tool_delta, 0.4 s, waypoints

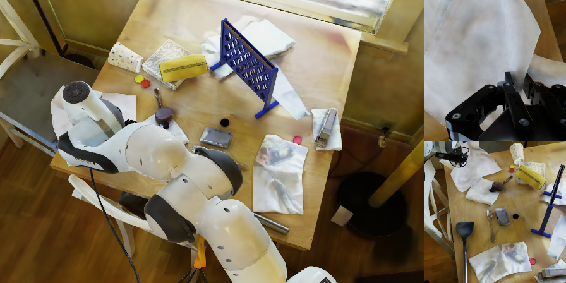R -375 1276 645, -10 99 10, -74 -1 -67, 17. Camera 1367, 0 89 45, 100 0 0

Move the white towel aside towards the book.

R481490501501494500483
